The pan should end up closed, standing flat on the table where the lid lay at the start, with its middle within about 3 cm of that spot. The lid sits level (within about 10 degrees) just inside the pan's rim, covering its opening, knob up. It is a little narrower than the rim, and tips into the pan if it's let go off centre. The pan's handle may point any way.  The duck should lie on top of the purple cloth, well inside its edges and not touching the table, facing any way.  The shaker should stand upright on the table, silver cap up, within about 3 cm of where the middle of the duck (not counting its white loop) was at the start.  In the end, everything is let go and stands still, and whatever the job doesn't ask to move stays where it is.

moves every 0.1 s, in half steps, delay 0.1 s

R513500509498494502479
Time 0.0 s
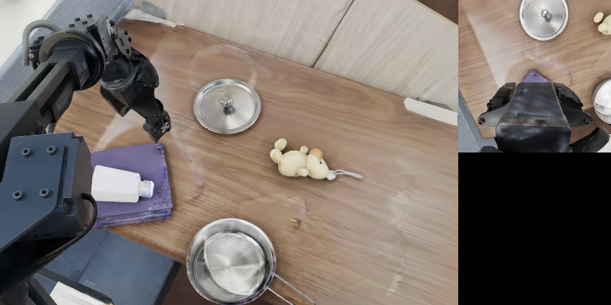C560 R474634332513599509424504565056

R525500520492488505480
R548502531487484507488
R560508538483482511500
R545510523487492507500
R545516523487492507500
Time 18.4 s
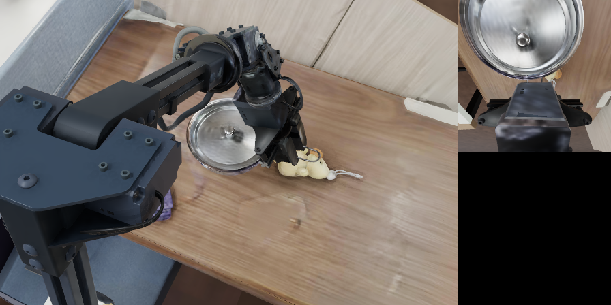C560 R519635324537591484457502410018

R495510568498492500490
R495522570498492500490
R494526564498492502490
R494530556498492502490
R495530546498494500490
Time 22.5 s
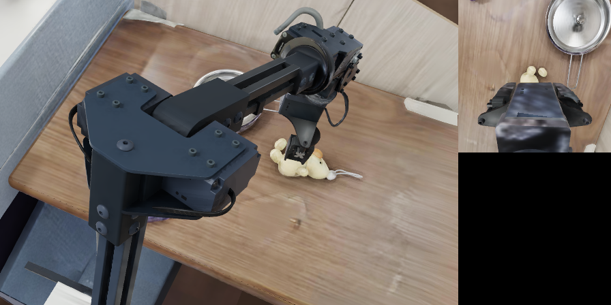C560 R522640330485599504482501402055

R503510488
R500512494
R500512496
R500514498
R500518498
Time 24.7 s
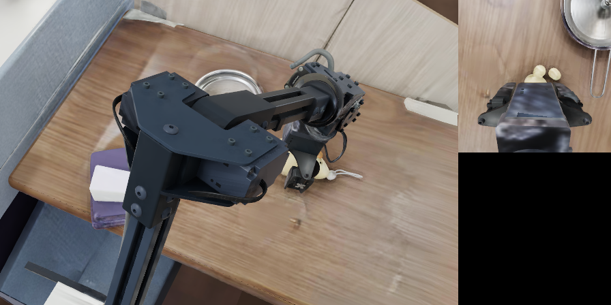C560 R522653328481598503483500401055

hold
hold
R500500500500498500460
R500500500500498500460
R500500500500500500460
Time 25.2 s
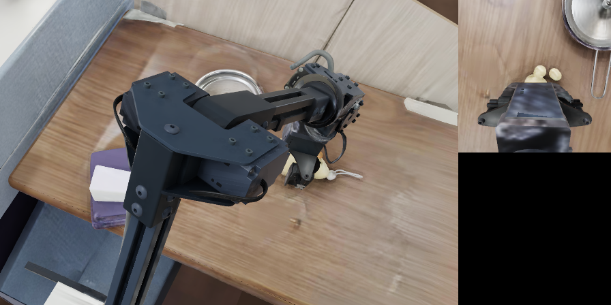C560 R522654328481598503484500401033

R500500500500500500476
R500500500500500500478
R500500500500500500478
R500500500500500500478
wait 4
R496482498
R492462495
R467460482
R450458471
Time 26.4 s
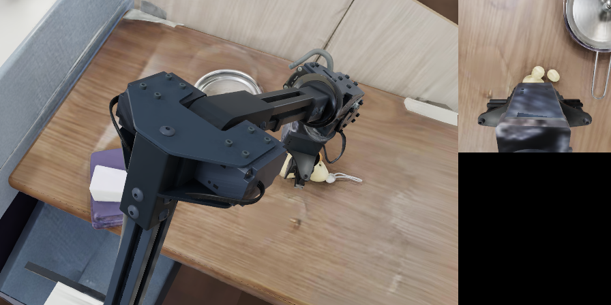C560 R521652326481598503484500401022

R455470477
R451482479
R444490474
R450490475
R457494483502498498490
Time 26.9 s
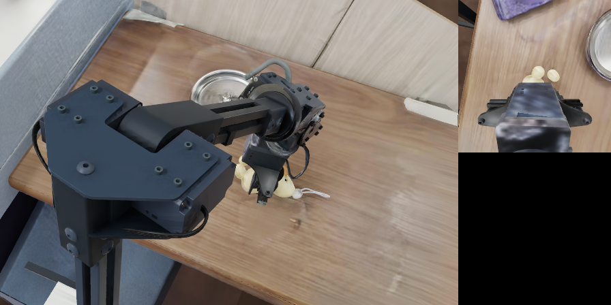C560 R508648319479598501484498401022

R461502483
R461504481
R469502486
R478500493
R490504499
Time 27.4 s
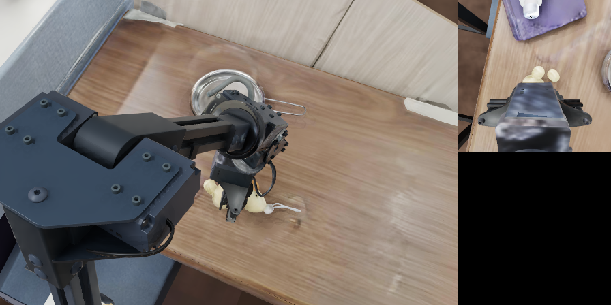C560 R500650314480598501485498401022

R496510502
R498512502
R498512502
R498514500
R498514500
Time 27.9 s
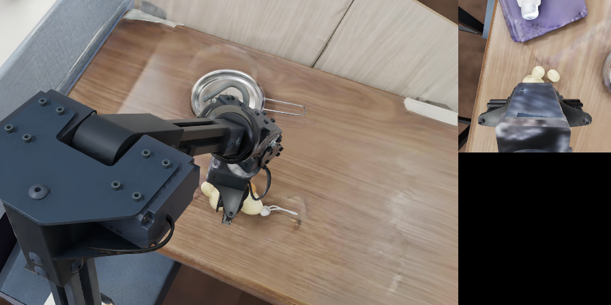C560 R500652315481598503484500401022

R498512500
R498506502
hold
hold
hold
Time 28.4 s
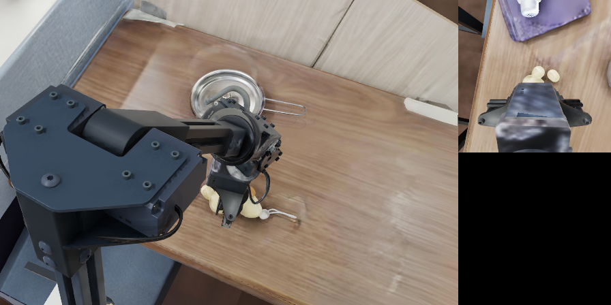C560 R499653315481598503484500401022

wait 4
R502500500500500500534
R500500500500500500534
R500500500500500500528
R500500500500500500509
hold
hold
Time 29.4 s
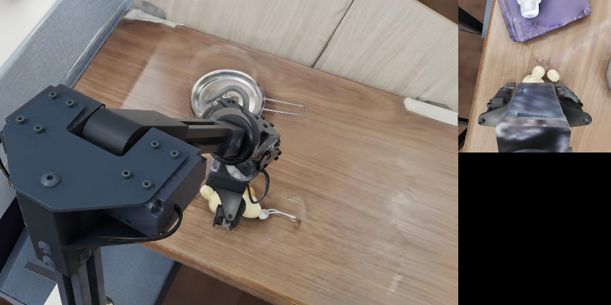C560 R499653315481598503484500401055

hold
R496476500500498502500
R492452499502500504500
R472436502503498518500
R454430505506498530500
R445444508508498535500
R443454508508498535500
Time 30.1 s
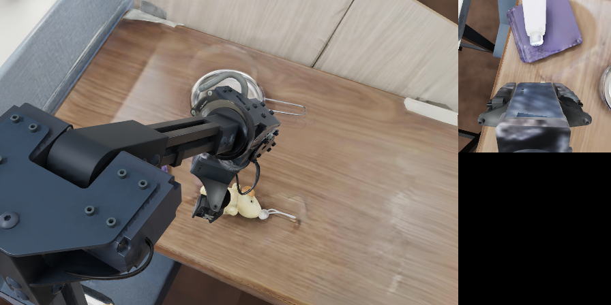C560 R492644314465594503485498401055

R437464506506496536500
R433468506506494536500
R432472503506494536500
R434476504506494536500
R458486499503496522500
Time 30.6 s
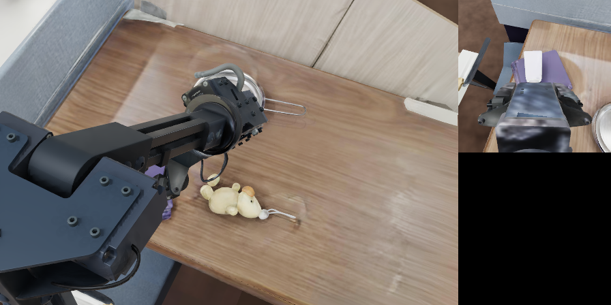C560 R476636317438578509487500401055

R464492498501496518500
R460494497503496522500
R460494497503496522500
R468498496499496518500
R482506495497496510500
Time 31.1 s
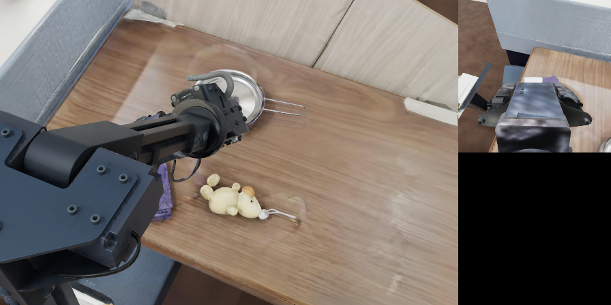C560 R467634318426566510488502401055

R492512495
R496516496
R498516498
R500516498
R500516498
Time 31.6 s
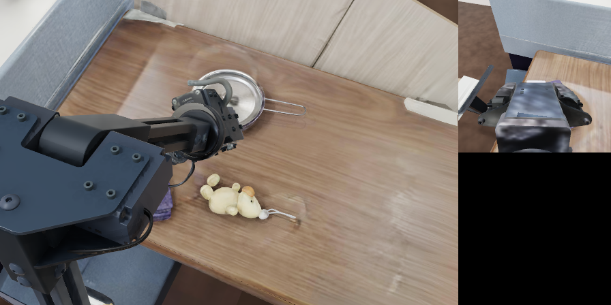C560 R465637317423563508490501400055

R500512498
R500506500
hold
hold
hold
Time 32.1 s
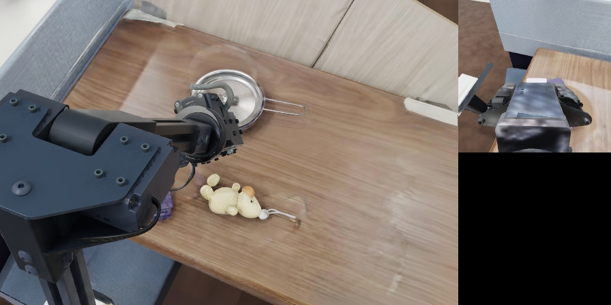C560 R465639317423563508490500400055

hold
R500514500
R498526500
R498530498
R498524498
R500520498
R500516500
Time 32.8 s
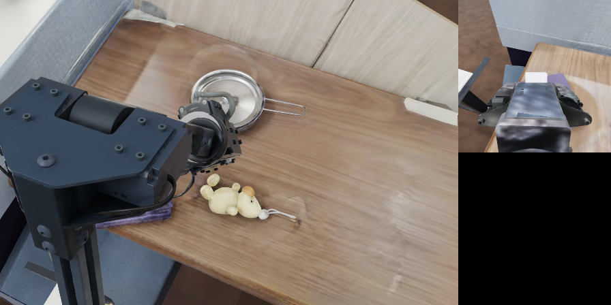C560 R465644317423563508490501400055

R500516500
R498516498
R498516498
R498510498
hold
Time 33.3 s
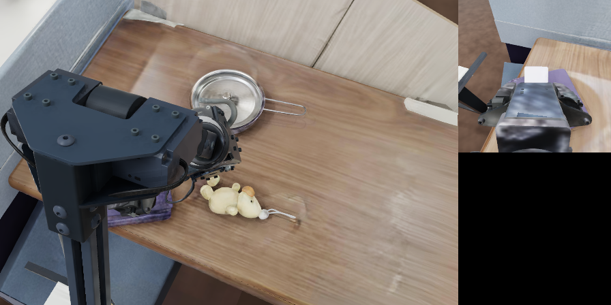C560 R465648318423563508490501400055

hold
hold
hold
R500500500500500502460
R500500500500500502460
R500500500500500500460
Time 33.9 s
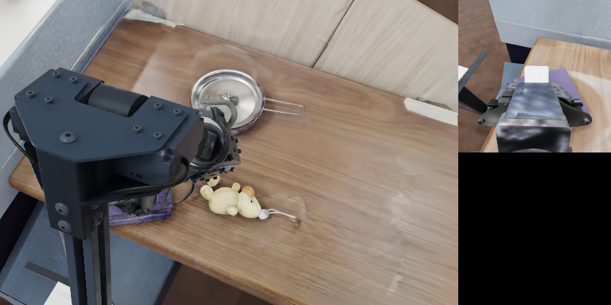C560 R465648317422563508490501400037

R500500500500500500468
R500498500500500502469
R502498500500500500469
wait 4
R500476500
R500452500
R518432505501500486490
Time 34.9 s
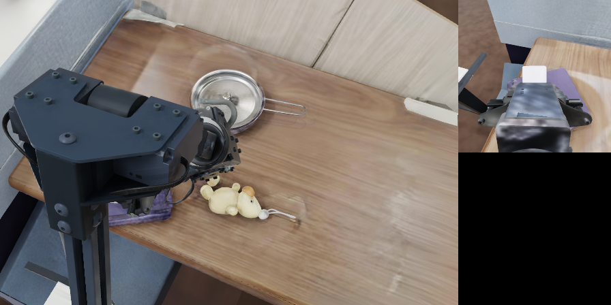C560 R465647317422563508489499401032

R538426509502498472490
R547444513502498464490
R551464515503500462490
R551480513501500462490
R553484516501500460490
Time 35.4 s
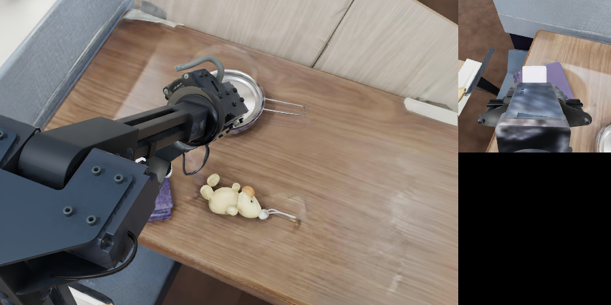C560 R473636318439579503492497400032

R555488518503500458490
R555490516501500460490
R553492516501500460490
R553492518503500460490
R553494516501500460490
